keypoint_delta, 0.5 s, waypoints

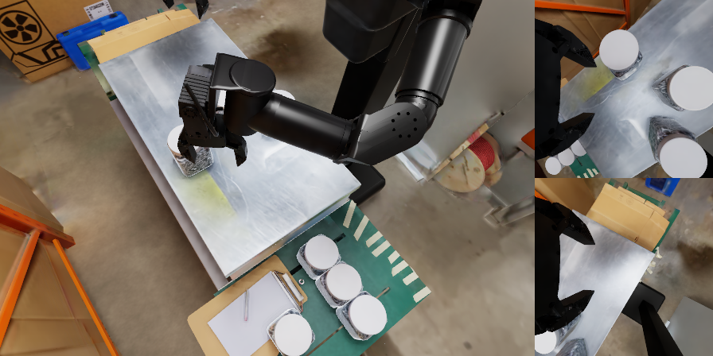R -233 606 848, 0 100 0, 90 0 -44, 102. L -113 655 363, 2 100 -3, 100 -2 -9, 102. Camera 929, 1 90 44, 100 -2 0

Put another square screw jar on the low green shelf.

R501500499497501501505500497 L417474564496504498491496524
